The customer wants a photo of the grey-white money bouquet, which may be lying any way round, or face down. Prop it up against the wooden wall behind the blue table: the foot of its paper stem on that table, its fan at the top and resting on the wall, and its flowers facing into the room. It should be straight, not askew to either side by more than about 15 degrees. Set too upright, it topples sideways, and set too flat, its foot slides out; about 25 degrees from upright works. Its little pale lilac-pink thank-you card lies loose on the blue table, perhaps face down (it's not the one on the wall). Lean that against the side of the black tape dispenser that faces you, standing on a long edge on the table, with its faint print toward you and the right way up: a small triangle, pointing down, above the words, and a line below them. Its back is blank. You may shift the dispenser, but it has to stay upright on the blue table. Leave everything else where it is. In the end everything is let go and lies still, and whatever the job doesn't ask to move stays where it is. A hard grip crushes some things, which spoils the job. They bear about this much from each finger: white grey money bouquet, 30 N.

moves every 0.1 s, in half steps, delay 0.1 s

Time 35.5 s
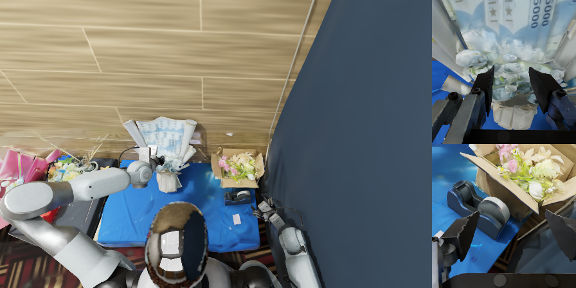C552 R562776374466549580574462555074e599739225 L433740418503569572600499496040e371648308

R487534490490486483500 L500450446e462508445
R489532493490486481500 L500450444e460516445
R493522493493490489500 L506468466
R489524493492488485500 L507486489
R487536490487482476500
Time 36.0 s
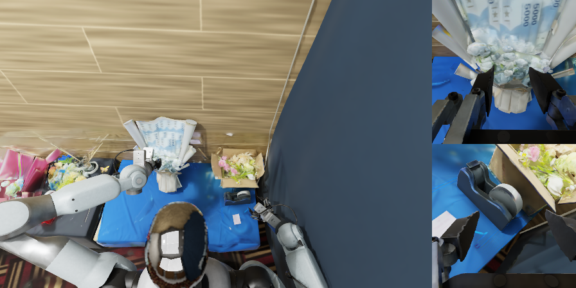C552 R559783373466560572562457565074e607732232 L433732408504569572600499496040e365648298

R477540489483478474500
R479536490483478474500 Le492514503
R479536490483478474500 Le490516503
R481534490483478474500
R481534488481478474500
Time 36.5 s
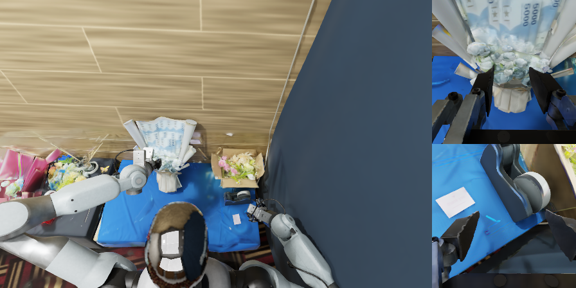C552 R554792370469578555538456582074e618721249 L433731408504569572600499496040e364650299

R481534488479480473500e539386631
R483532490481480474500e515476598
R489534487479480471500e488566565
R475530491477480475500e475610563 Le492516503
R464522498478480479500 Le490516503
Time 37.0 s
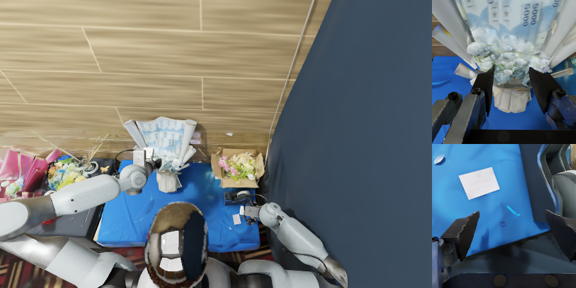C552 R551800366481591536515466593074e622717270 L433731408504569572600499496040e364650299

R470522499480482480500
R472526495478482479500
R473524493478484481500
R478520495482488484500
R482516496485490488500
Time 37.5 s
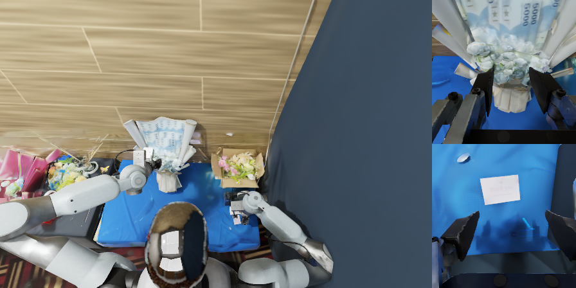C552 R545807363495599515495484599074e614733289 L433731408504569572600499496040e363652299

R490510499491494493500
R494508499493496493500e494484538 Le492514503
R492510497491496493500e493480541 Le492516503
R492510497489494493500
R492510497489494491500
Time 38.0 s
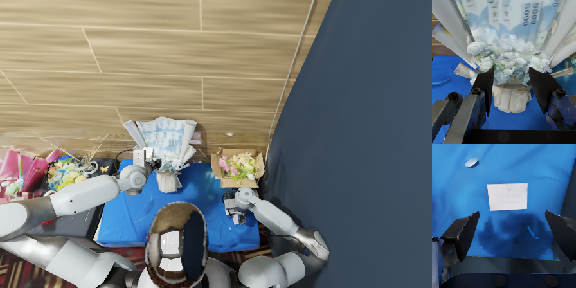C552 R542810362501600505487495599074e610733301 L433731408504569572600499496040e362654299

R494510497491494489500
R496508498495498491500
hold
hold
hold
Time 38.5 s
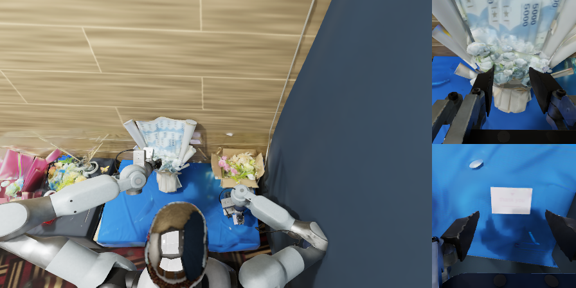C552 R541811362505600501484500599074e609729307 L433731408504569572600499496040e362654299

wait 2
R500506500500500500500
R500512500
R500514500
R500516500500502498500
R500516502
R498514498
R502512500
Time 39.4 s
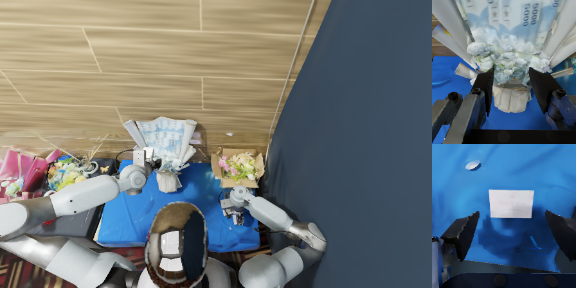C552 R541814362505600501484500599074e608732307 L433731408504569572600499496040e362654299

R502514502
R500514502498502500500
R500514502
R502516500
R502514500
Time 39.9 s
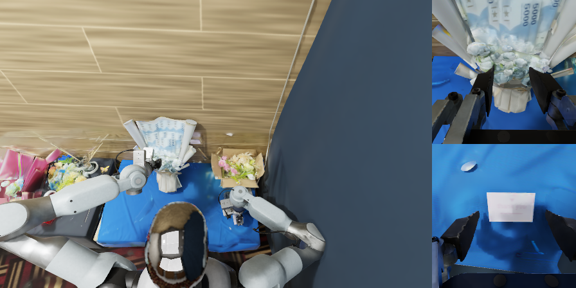C552 R541817362506600500486501599074e607733307 L433731408504569572600499496040e362654299

R500512498
R500512500
R500512500
R500512500
R500510500
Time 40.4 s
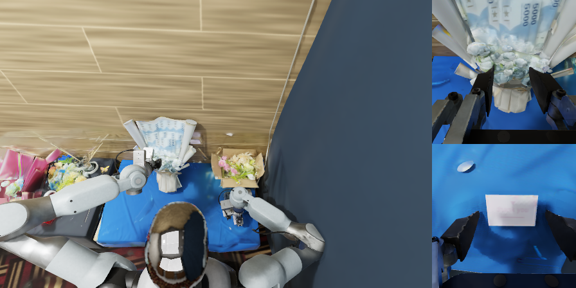C552 R541820362505600500486501599074e607734307 L433731408504569572600499496040e362654299

R500510498e502494504
R500500500
R500500500
hold
hold
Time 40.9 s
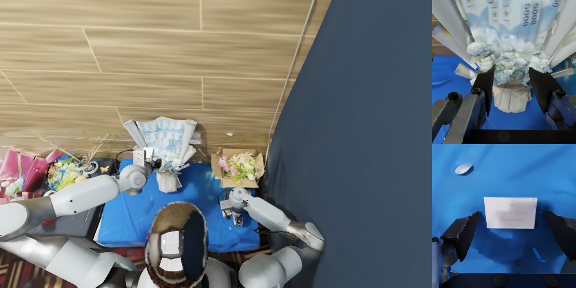C552 R540820363505600500486501599074e607734308 L433731408504569572600499496040e362654299

R500500500500500500495
R500498500500500500495
R500498500500500500494
R500498498500500500494
R500498498500500500494
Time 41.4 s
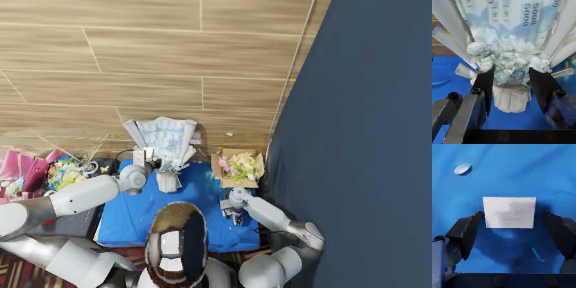C552 R541820363506600500486501599069e607733308 L433731408504569572600499496040e362654299

R500500498500500500494
R500500500500500500494
R500500498500500500494
R500500498500500500494
R500502498500500500494
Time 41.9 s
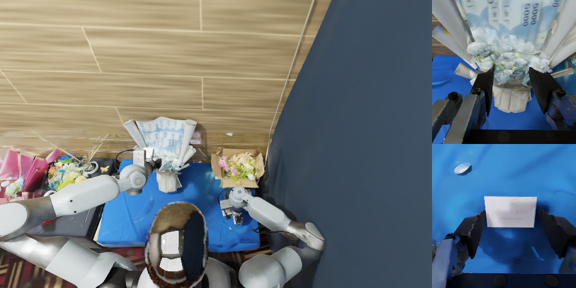C552 R540820363505600500486501599059e607734308 L433731408504569572600499496040e362654299

R500502498500500500494
R500502498500500500494
R500502500500500500494
R500502500500500500495
R502502500500500500495
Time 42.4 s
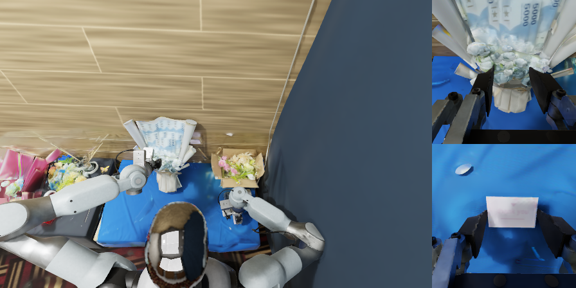C552 R540820363505600500486501599056e607735305 L433731408504569572600499496040e362654299

R502486500502502502507
R502472500504504504500
R507460507511512511500
R509458511518520518500
R513466508520526522500
R511474507519526524500
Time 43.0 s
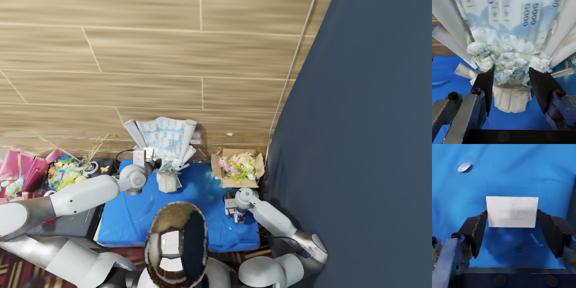C552 R542813363496600508496492600056e609739295 L433731408504569572600499496040e362654299

R515480508518526522500
R515480508518528522500
R511480507518528522500
R511482505516528522500
R511482507516528522500
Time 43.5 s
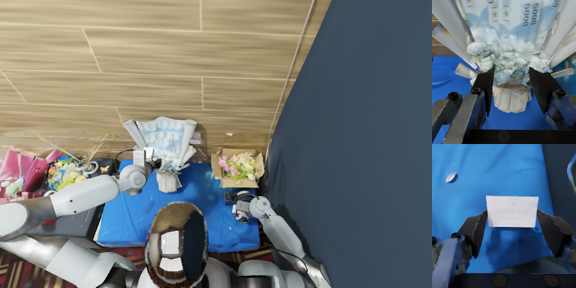C552 R545808365481595525523479595056e607749271 L433731408504569572600499496040e362654299

R513484508516530522500
R513486508514530522500
R511486505514530522500
R513486508514532520500e424552427
R511490505514532520500e409556431
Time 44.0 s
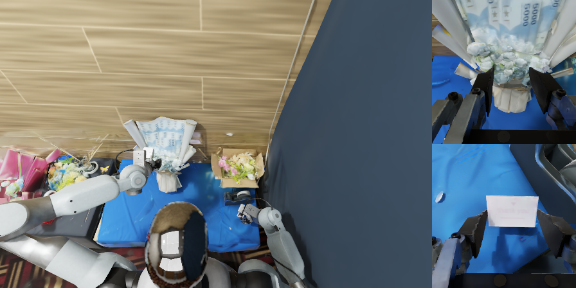C552 R547805367472586543551475583056e596758251 L433731408504569572600499496040e362654299

R507490507514530520500
R509492505514532520500
R509492505514532520500e389542449
R510494503514532520500e377540453
R509496505514532520500
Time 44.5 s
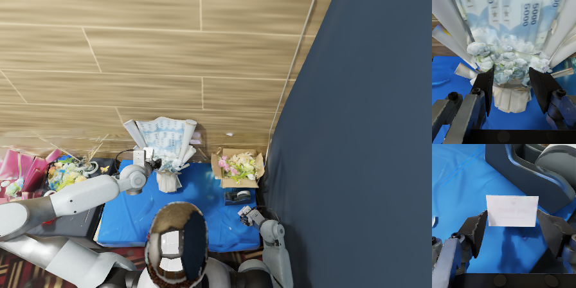C552 R549804368472575560575478562056e572769236 L433731408504569572600499496040e362654299

R511498505514532518500
R509500505516530518500
R508502503516530518500
R510506501516530518500
R508508501518530520500e441478457
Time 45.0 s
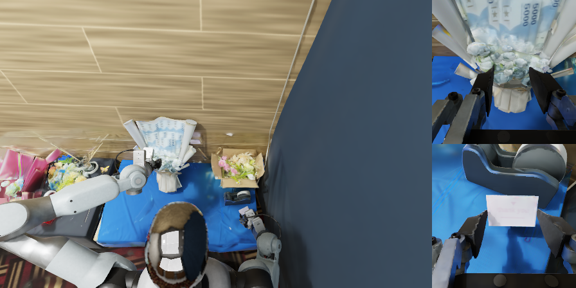C552 R551804369479561576592485537056e545772226 L433731408504569572600499496040e362654299

R508512501520528520500e465472454
R507520495518524518500
R504520496518522520500
R506522497520522522500e508474465
R504518496511512511500e513484477
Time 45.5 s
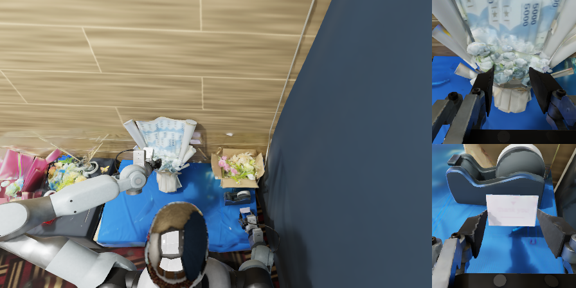C552 R552804371488542590599499513056e535767217 L433731408504569572600499496040e362654299

R501518494
hold
R504498502
R504498502
R504498502
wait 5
R499504510
